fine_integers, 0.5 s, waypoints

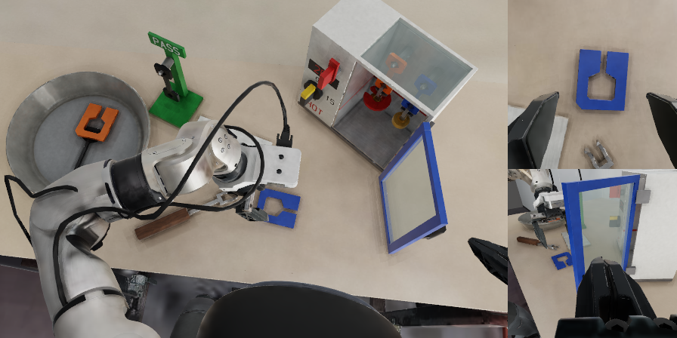R 218 -216 159, 51 86 -10, 86 -51 -1, 0. L 264 48 55, 0 -49 -87, -100 -2 0, 68. Camera 72 32 681, 34 7 -94, 19 -98 0
21813,-21606,15902,-16868,-9465,-15161,0,26434,4808,5538,19538,-19198,5014,6844

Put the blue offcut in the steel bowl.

21812,-21591,15894,-16862,-9456,-15157,0,26052,3122,5469,18792,-20052,4472,6946
